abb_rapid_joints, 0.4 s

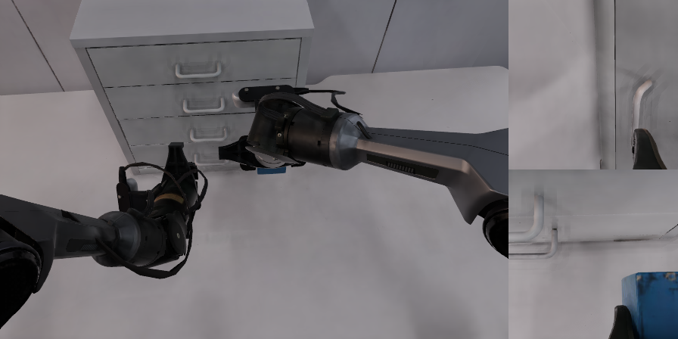R joints 47 116 -88 -35 53 68, 388 -40 156, 48 -7 -87, -7 -100 4, 50. L joints -38 112 -43 -43 -36 -71, 395 108 110, 81 -13 -57, 57 -6 82, 29. Camera 4 38 678, 56 -7 -82, -13 -99 0
T_ROB_R: MoveAbsJ [46.8,115.7,-87.7,-34.9,53.3,68.1], vmax, fine, tool0;
T_ROB_R: g_MoveTo 50.0;
T_ROB_L: MoveAbsJ [-38.4,112.1,-43.2,-43.5,-36.3,-71.4], vmax, fine, tool0;
T_ROB_L: g_MoveTo 29.3;

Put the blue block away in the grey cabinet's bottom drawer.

T_ROB_R: MoveAbsJ [46.6,116.0,-88.5,-34.2,52.6,67.0], vmax, fine, tool0;
T_ROB_R: g_MoveTo 8.6;
T_ROB_L: MoveAbsJ [-38.9,126.2,-58.0,-44.3,-37.0,-71.5], vmax, fine, tool0;
T_ROB_L: g_MoveTo 28.4;
